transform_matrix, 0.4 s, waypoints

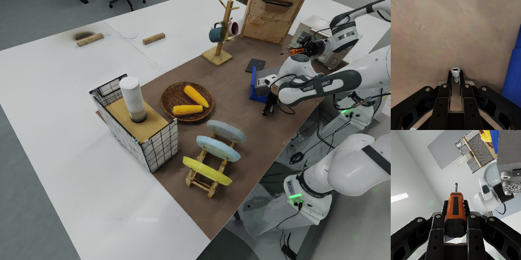R 436 -55 238, 35 93 9, -52 27 -81, 25. L 364 208 13, -1 -1 -100, 47 -88 1, 13. Camera 254 958 743, 34 -44 -83, -72 -69 8
right matrix: 0.778 -0.524 0.346 0.436 -0.231 0.272 0.934 -0.055 -0.584 -0.807 0.090 0.238; gripper: 0.025
left matrix: 0.881 0.472 -0.011 0.364 0.472 -0.881 -0.012 0.208 -0.015 0.005 -1.000 0.013; gripper: 0.013

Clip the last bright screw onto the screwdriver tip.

right matrix: 0.783 -0.516 0.346 0.434 -0.231 0.275 0.933 -0.055 -0.577 -0.811 0.097 0.240; gripper: 0.000
left matrix: 0.879 0.478 -0.001 0.361 0.478 -0.879 -0.001 0.212 -0.001 0.000 -1.000 0.011; gripper: 0.000
